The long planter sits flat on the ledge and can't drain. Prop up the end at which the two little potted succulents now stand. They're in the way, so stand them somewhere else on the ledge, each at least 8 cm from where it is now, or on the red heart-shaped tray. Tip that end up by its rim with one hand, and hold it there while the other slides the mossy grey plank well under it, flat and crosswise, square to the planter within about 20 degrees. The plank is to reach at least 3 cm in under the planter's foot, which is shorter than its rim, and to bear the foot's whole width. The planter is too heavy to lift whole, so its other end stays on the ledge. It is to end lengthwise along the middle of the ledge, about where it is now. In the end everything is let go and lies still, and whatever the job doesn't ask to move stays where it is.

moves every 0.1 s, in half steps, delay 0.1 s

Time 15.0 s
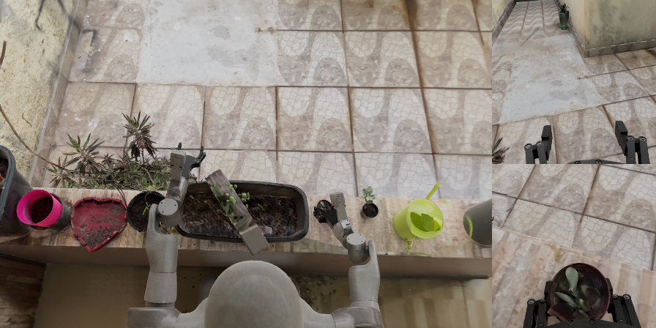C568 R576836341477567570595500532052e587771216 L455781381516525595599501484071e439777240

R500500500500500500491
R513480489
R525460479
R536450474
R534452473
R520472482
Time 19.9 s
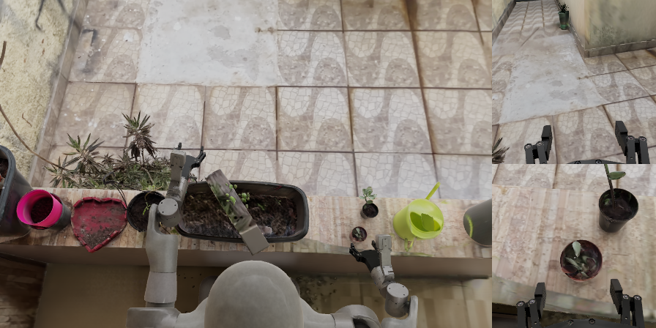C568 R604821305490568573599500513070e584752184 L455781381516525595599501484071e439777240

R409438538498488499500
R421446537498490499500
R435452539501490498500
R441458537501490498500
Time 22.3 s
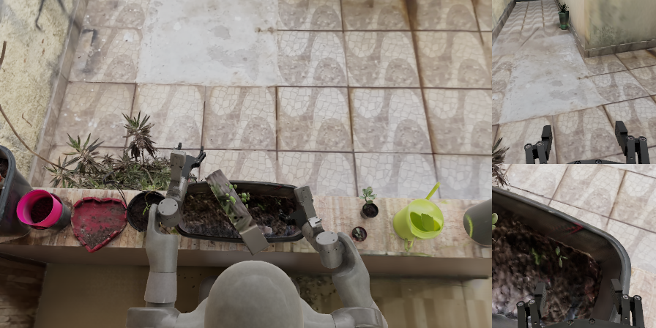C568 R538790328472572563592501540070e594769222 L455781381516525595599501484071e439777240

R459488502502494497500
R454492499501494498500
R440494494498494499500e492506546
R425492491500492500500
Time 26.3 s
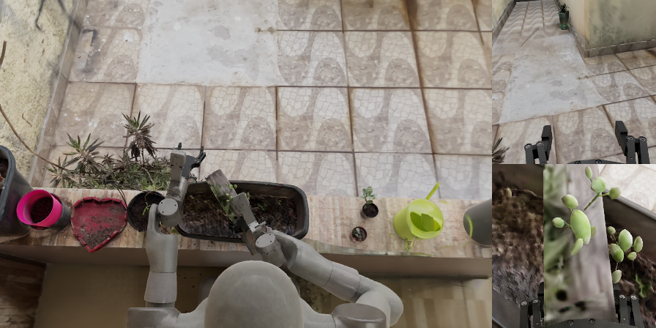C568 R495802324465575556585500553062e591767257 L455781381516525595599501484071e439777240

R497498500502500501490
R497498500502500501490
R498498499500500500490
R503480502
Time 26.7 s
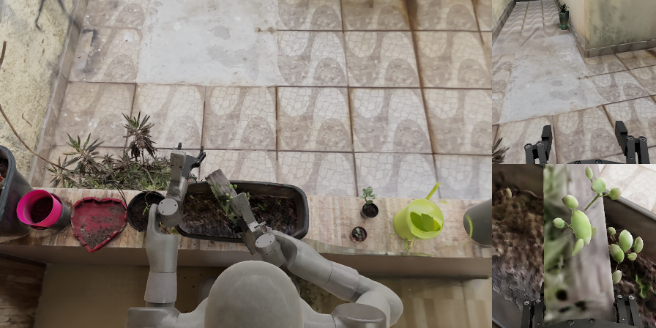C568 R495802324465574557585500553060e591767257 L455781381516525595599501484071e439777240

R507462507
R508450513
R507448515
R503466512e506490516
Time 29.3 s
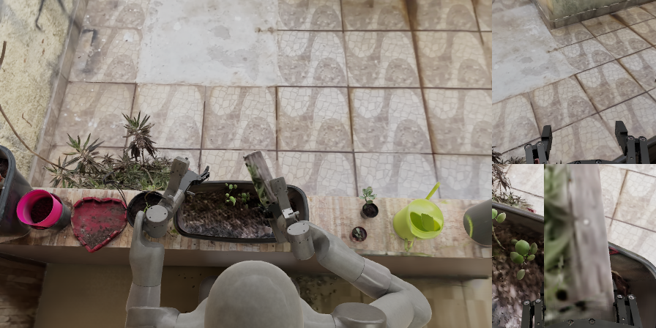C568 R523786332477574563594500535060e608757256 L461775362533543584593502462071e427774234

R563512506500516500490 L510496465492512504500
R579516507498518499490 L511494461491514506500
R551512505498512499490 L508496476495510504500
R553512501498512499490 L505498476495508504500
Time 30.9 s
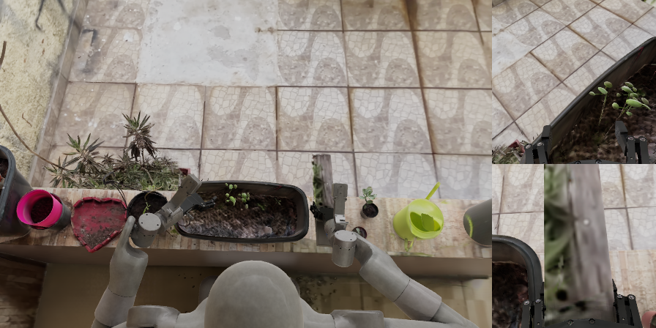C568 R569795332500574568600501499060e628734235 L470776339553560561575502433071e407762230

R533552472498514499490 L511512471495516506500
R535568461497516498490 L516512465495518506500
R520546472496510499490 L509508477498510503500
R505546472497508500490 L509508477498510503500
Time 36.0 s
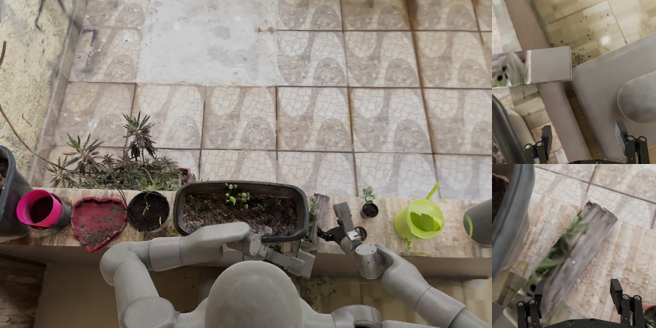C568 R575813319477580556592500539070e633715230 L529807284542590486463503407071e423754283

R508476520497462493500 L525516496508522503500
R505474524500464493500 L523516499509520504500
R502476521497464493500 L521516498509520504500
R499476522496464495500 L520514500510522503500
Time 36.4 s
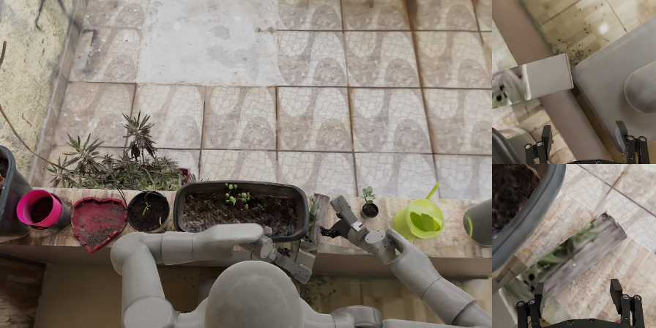C568 R575809321466583544577498564070e634712233 L534810283538591485449507414071e430752288

R496474526501464496500 L520514500510522503500
R494474525501466496500 L517516500510520503500
R490476520498466496500 L517516500510520503500
R489476522500464497500 L514514501510520503500e524476525
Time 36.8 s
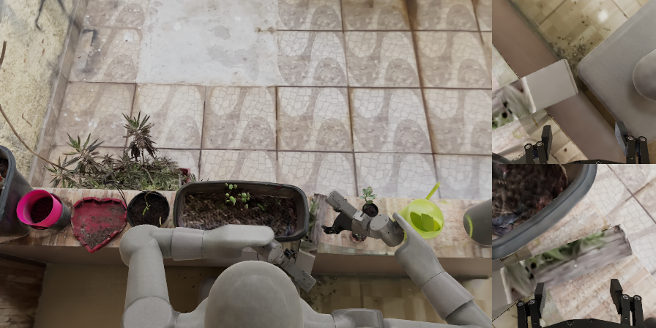C568 R574805323459586531556497582070e633719234 L538813283534593487437512423071e436750292

R488478523502464497500 L514514501512520501500e524474525
R488478523504464495500 L514514505512520501500
R486480519504462495500 L513514502512520501500
R486480519505462496500 L513514502512520501500
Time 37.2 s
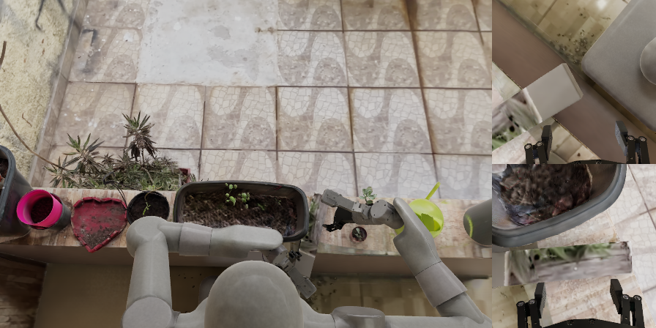C568 R573802325455588518532496595070e631726239 L540816284531594490426517434071e442746296

R486482517508464496500 L512514501512520501500
R487484515508464496500 L513512502510520503500
R485488511508462496500 L513512502510520503500
R486490512508462496500 L513512502512520501500
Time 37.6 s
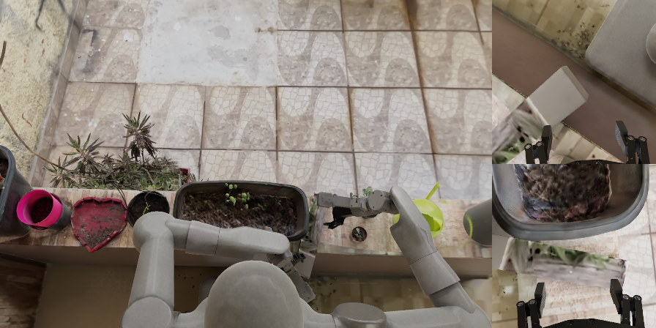C568 R570800326455589509504492600070e629730246 L543819284529595493418521447071e446744298

R486490509508464496500 L510512500512520501500
R485492511511464495500e497490532 L512510501512520501500
R484494508512462497495e498484530 L510510503512520501500
R491490509514464495495 L510510503512518501500
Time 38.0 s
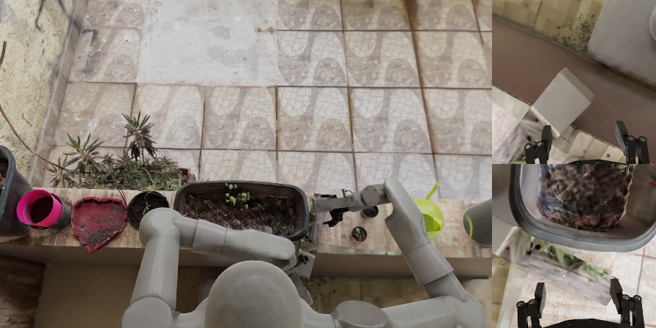C568 R567799327456590502477486596070e627731251 L545821284527596497411524462071e451742300

R491492509514464495494 L509510501512518501500
R485496504512464497500 L510510500512520501500
R485498504514464498500e499484519 L509510501510520503500
R486500502514464498500e502478518 L509510501510520503500
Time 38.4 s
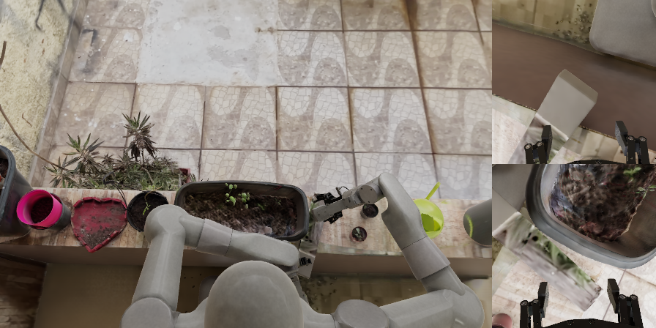C568 R565798327458591499452479585064e626730255 L547823285526597501406526476071e455740301

R494498505517466497500 L509510501512520501500
R491498506518466498500 L509508501510520500500
R486500499516464499494 L509508501510520500500
R484500498516464499494 L508508503512520501500e511508495
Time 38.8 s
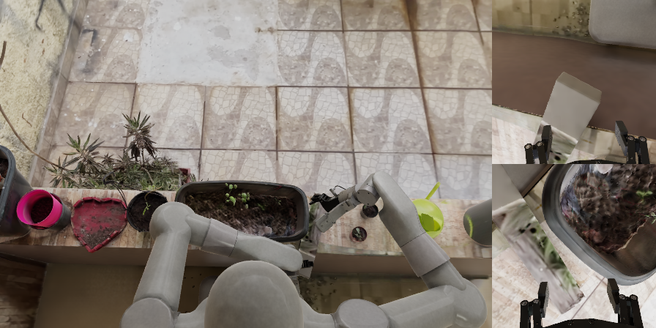C568 R563798328460592499432471567063e626728258 L549825285526597505404526492071e459738301

R483502500516464499494e501482513 L507508500510520503500e510512493
R484502498516464499500e502480514 L508508496509518501500
R490496503518466498500 L510508497510520500500
R488498503518466498500 L508510499512520501500
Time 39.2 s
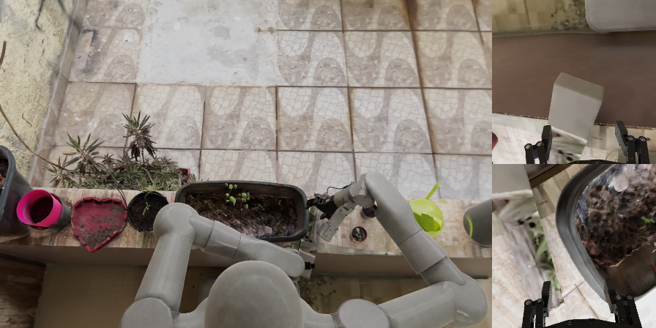C568 R560798327461592499417465543057e626726260 L550827285526596509403525508071e461739300

R487502498517464497495 L507508500510520503500
R484502496516464499495 L507508500510520503500e506512492
R482502497514464501494 L508508503512520501500e503518490
R482502497514464501500 L508510496507518500500
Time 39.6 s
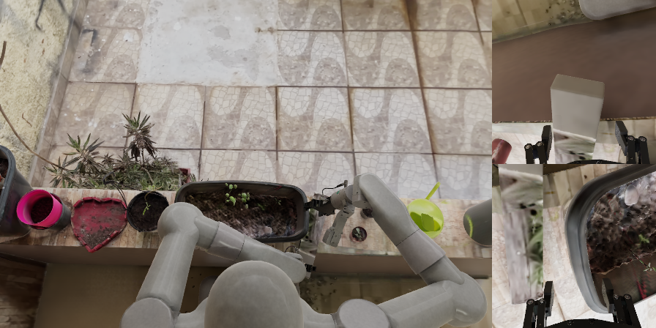C568 R558799327463593501408463516053e626726260 L551829286526596514406522524071e464739300

R487500498510480500500e500494507 L504506498504510501500
R492500497e502490504
hold
hold
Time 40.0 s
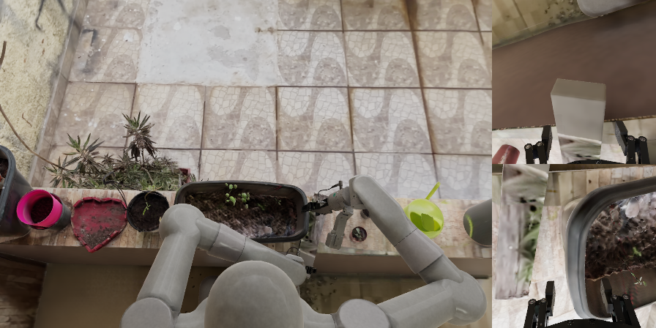C568 R556799327463593501407462503050e625726261 L552830286526595515407521530071e465740299

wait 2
R492522501 L506514502
R484542501 L511526505
R476554495 L510530503500502500500
R479550495 L509526501e495536479
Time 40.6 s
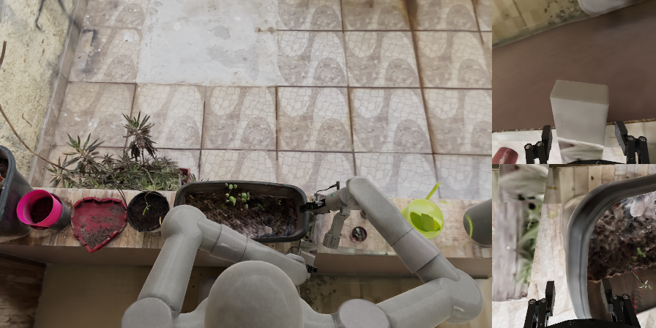C568 R555804328463593503407463502050e624728262 L553833287527595515407521531071e466741298

R486532495 L504514498e488538479
R488526496 L502514494
R488526499 L504514501
R489522495 L504510501
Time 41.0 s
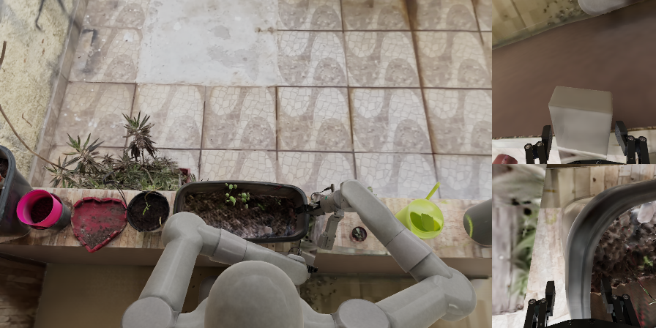C568 R552810328463593502407463502050e623732263 L554836287526595515407521531071e465746295

R494516495 L504510498e494524484
R494516498 L503516500e492528480
R494516498 L501518498
R492514497 L504516501
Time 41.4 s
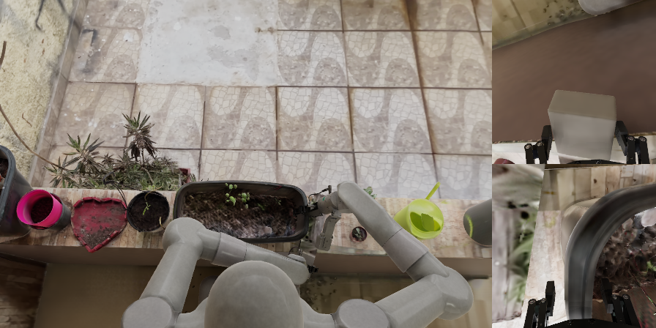C568 R551813327463593502407463502050e622733264 L555839287526595515407521532071e465750293

R495510496e499494509 L504510501
R497510498e500494507 L504510498e496522482
R502506504 L503514500e495526479
R500504503 L501514496
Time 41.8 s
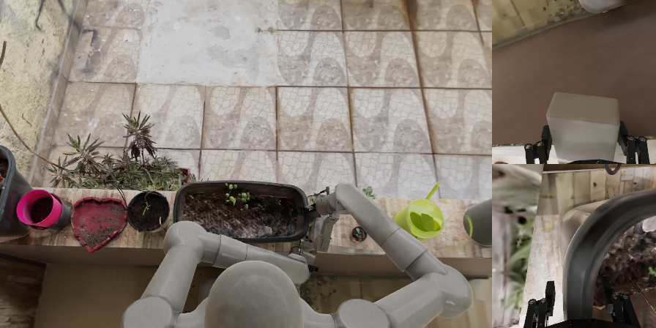C568 R550815327463593501407463502050e621733265 L556841288527595516408521532071e465752291

R497504500 L500506500
hold
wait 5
R498504499
R498504499
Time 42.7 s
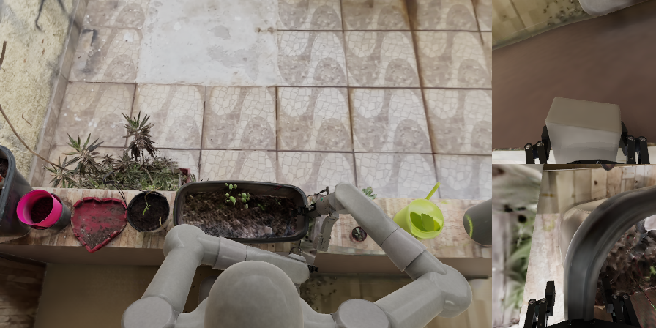C568 R550815327463593502407463502050e621733265 L556842288527595515407521531071e465753289

R498506499
R498506499
R498502499498500499460 L500500500500500500485e495512489
R498502499498500499460 L500500500500500500485e495512489
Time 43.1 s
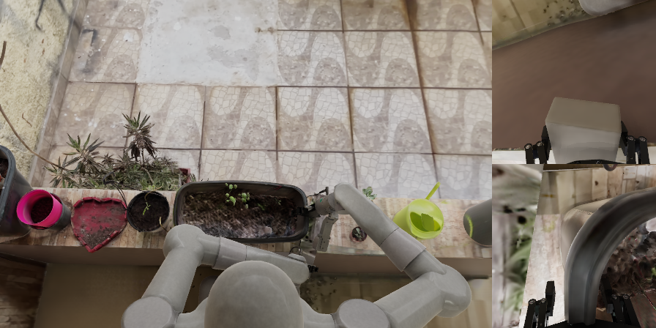C568 R550816327463593502407463503044e621734265 L556842288527595515407521532069e465754289

R498502499500500500462 L500502497497500500489
R503502500500500500480 L498500499500500500492
R503502500500500500481 L498500499500500500492
R503502500500500500481 L498502499500500500492
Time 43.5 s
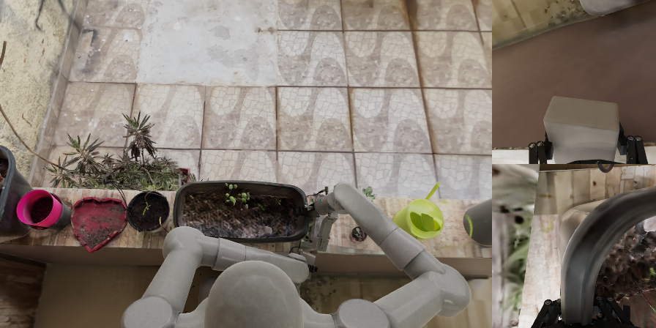C568 R549816327462593501407462502021e621734265 L556842288527595515407521531063e464755289

R503502500
R503504500
R503504500
R503502500
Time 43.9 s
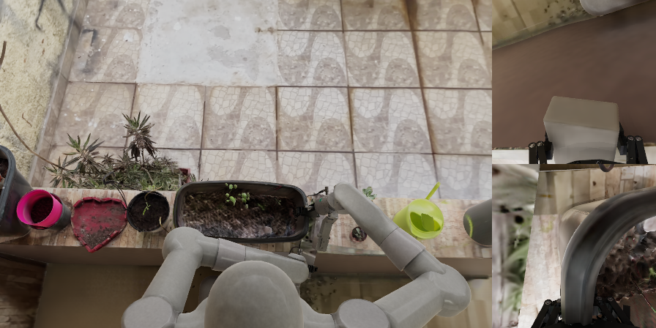C568 R549816327462593501407462502021e621734265 L556842288527595515407521531063e464755288

R503502500
R503504500
R503504500
R503502500
R503502500
R503504500
R503504500
R503502500
R503502500
R500500500 L497500500
R498496499500502497490 L496498499500496500490
R496490499 L493498500
R494484498499498494490 L493498500502494501490
R492476501 L493498503502494501490e493512490
R487466508502498497490 L493498503500494500490e491514489
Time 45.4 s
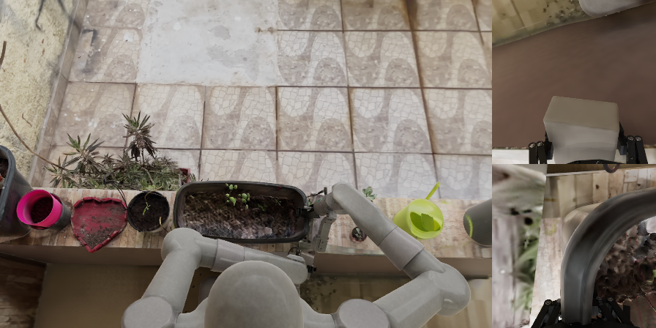C568 R550816326466594500406466504021e620733266 L555842287526595516406521528063e463756288

R482458512504500495490 L494498501500494500490
R478452516505500496490 L493498503500494500490
R479458519506498502490 L496498502
R479458519506498502490 L498496503500496500490
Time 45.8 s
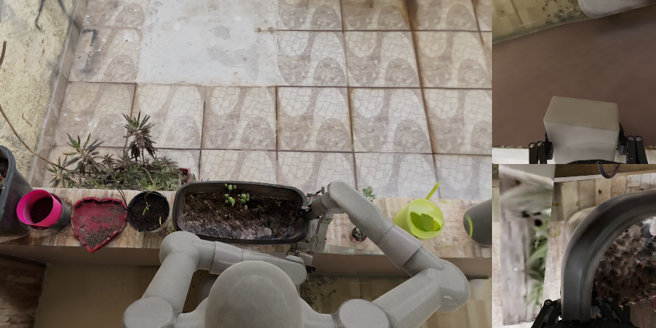C568 R549813325472596498404472505021e620732268 L554842287526595516406521525063e462757286

R477458518 L495496504
R477458518506498502490 L496496505502496501490
R477460518506498502490e499476519 L496496505503494500490
R476458517506498502490e498474520 L498496503
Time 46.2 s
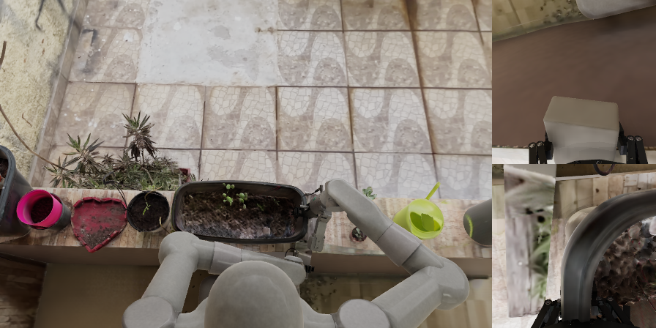C568 R549810325474597498403475505021e619731269 L553842287525595517405521523063e461758286

R476460517506498502490 L499496502501496498490
R476462517506498505490 L499496502
R477466515506498505490 L498496503500494500490
R478470514505498504490 L498496503
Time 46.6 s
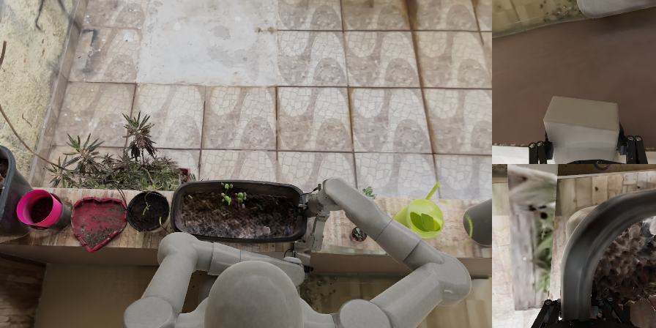C568 R548808325477597499403477504021e619729271 L552842287525595517404521520063e460758286

R479472515504498505490e500484510 L500496503
R481474513505498506490e501484508 L502496504
R479474515505500506490 L502496504
R479472515505500506490 L502496504
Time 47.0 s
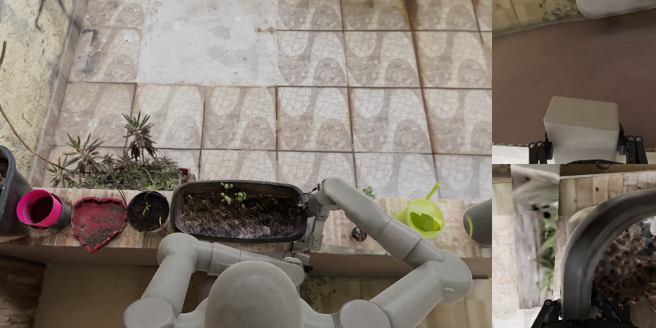C568 R548808325477597499403478504021e619727272 L552842287524595518404521519063e460758286

R482478512505498506490 L502496504
R482478512504498505490 L503496502
R483480510503498507490 L503496502
R483480510503500507490 L503496502
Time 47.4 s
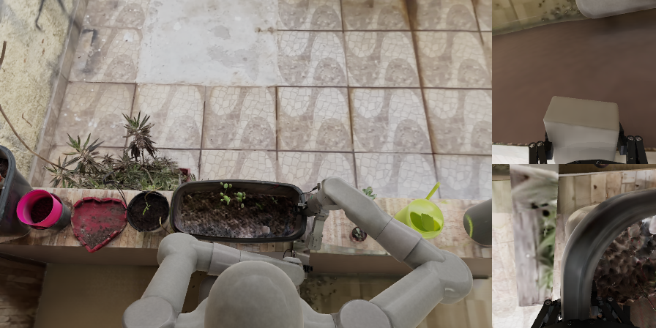C568 R548807326477597499403477504021e619727272 L552842287524595518404521519063e460758286

R483482510504500505490
R487486508
R487486508
R488486506
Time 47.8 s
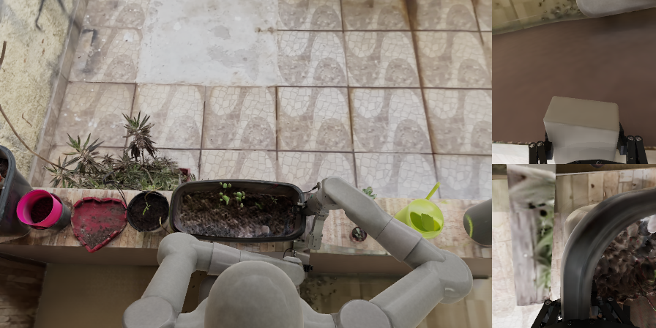C568 R547806326477597500403477504021e619727272 L552842288524595518404521519063e460758286

R488486506
R489490505
R492494504
R493494503
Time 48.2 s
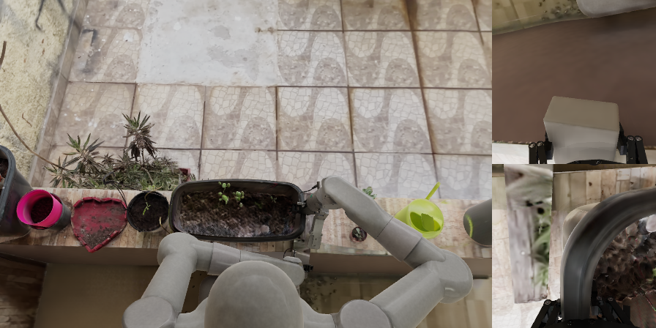C568 R546805327476597500403476503021e619727273 L552842288524595518404521519063e460758286

R493496503
R493496503
R493496503
R493496503
R493496503
R493496503
R493496503
R493496503
R493496503
R493494503 L480500500500494500490
R493492503 L460500501500488500490
R492490501 L449504503500486500490
R493490503 L450506501500486500490
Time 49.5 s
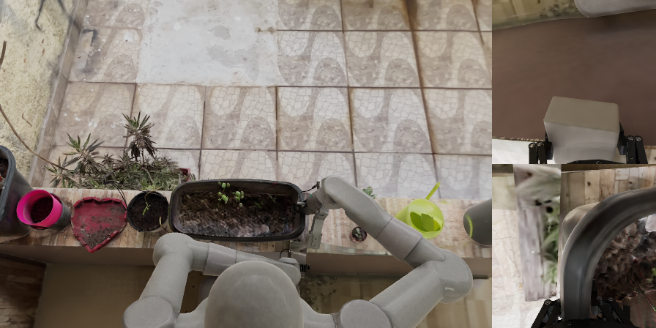C568 R546805327476597500403476504021e619726273 L548841288524595519403522514063e457759286

R493492503e500480510 L468504499499492502490
R493494503e500478510 L474506498499494502490
R496496502 L474504498500494500490
R502500501 L477506501
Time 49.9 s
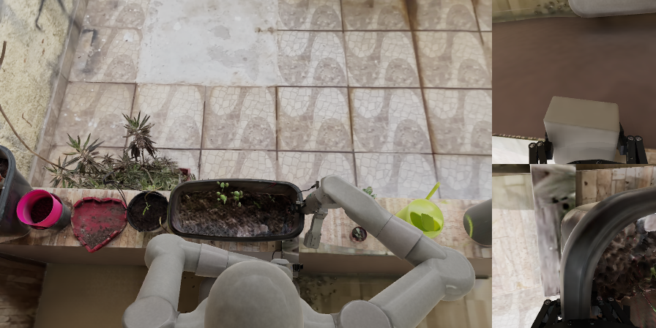C568 R545804327475597500403475503022e619724274 L542841288523595521403522508063e451759286

R503506500 L488506499e499492509
R506514499500500503490 L496506499e506490509
R506518499499500504490 L497504500
R507514497
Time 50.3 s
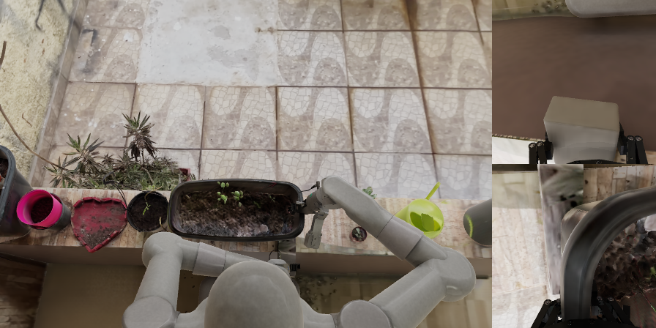C568 R545805327474597501403474503022e620725273 L540842288523595521403522507063e450758287

R506512499499500504490
R506514499
R506516499499500504490
R506514499
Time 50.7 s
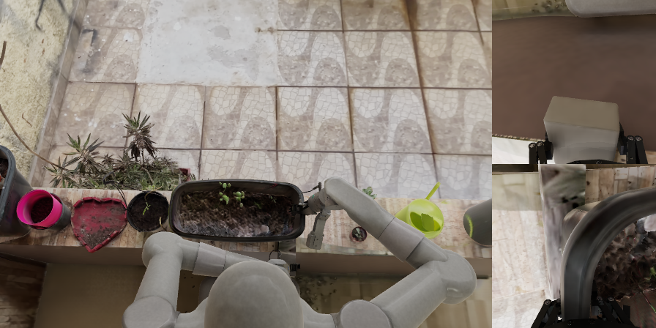C568 R546807327471596501404471502022e620725272 L540842288523595521403522507063e450758287

R505514496498502503490
R506514495 Le506492509
R507514493 Le506492509
R507514493
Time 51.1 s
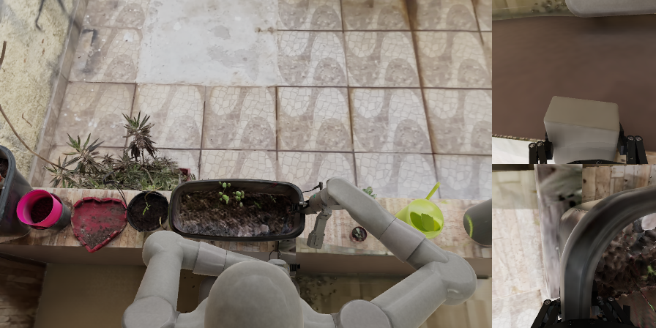C568 R546807328469595501405469502022e620726272 L540842288523595521403522507063e450758287

R507514493
R507514493
R507514493
R507514493
R507514493
R507514493
R507514493
R507514493
R507514493
R507514493
R502508497
R498502499500500500490
R498504499500500500532 L500502500499500502514
R500504497500500500532 L500502500499500502508
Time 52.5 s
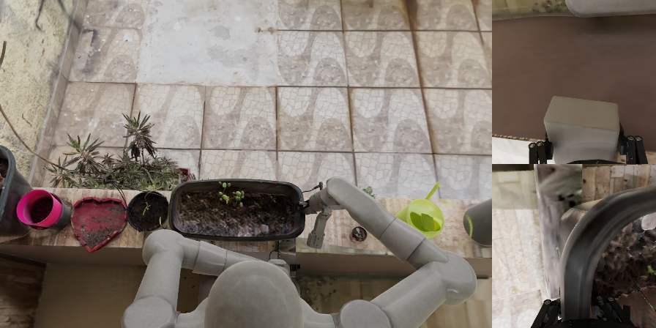C568 R546807328469595501405469502024e620726272 L540842288522595521403521507064e451757288

R502506497498500499527 L500500500500500500506
R517518493497500493508
R523524489496502492500
R523524489496502492500
